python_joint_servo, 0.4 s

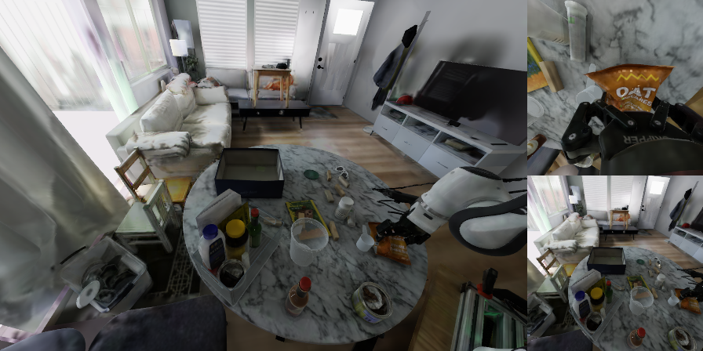R joints 69 -16 -112 -165 -29 171 -145, 314 -160 30, 12 10 -99, -76 -63 -15, 88. Camera 379 434 601, 57 -54 -63, -66 -75 5
arm.servo_j([1.211, -0.272, -1.949, -2.878, -0.509, 2.987, -2.529])
arm.gripper.move(0.088)

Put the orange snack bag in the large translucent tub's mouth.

arm.gripper.move(0.057)
